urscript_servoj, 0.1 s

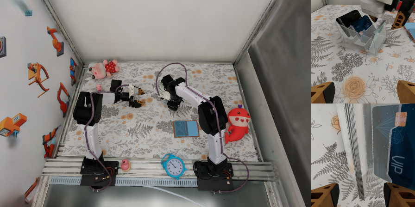R joints 31 121 96 -62 10 -34, 372 -119 57, 13 -13 -98, 89 -42 18, 49. L joints -9 123 68 2 69 51, 411 88 64, 9 -96 -27, -100 -10 2, 66. Camera -118 -12 946, 48 2 -87, 2 -100 -1
servoj([0.5436, 2.1074, 1.6697, -1.0780, 0.1831, -0.5980]) # right
rq_move(120) # right
servoj([-0.1545, 2.1534, 1.1879, 0.0405, 1.2103, 0.8846]) # left
rq_move(75) # left

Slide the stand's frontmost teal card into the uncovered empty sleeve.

servoj([0.5377, 2.0495, 1.6322, -1.0491, 0.1810, -0.6047]) # right
rq_move(118) # right
rq_move(74) # left
